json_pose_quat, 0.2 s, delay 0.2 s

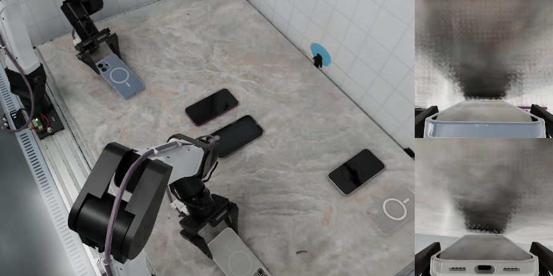R 220 -292 38, 8 -68 -73, 98 20 -7, 75. L 231 334 30, 13 -67 -73, 98 21 -1, 75. Camera 69 -465 832, 29 45 -85, 84 -54 0
{"right": {"position": [0.220, -0.292, 0.038], "rotation": [0.263, 0.579, 0.728, -0.257], "gripper": 0.075}, "left": {"position": [0.231, 0.334, 0.030], "rotation": [0.281, 0.585, 0.724, -0.234], "gripper": 0.075}}

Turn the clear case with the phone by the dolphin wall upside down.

{"right": {"position": [0.227, -0.282, 0.010], "rotation": [0.198, 0.605, 0.750, -0.179], "gripper": 0.072}, "left": {"position": [0.234, 0.341, 0.008], "rotation": [0.214, 0.608, 0.747, -0.163], "gripper": 0.072}}
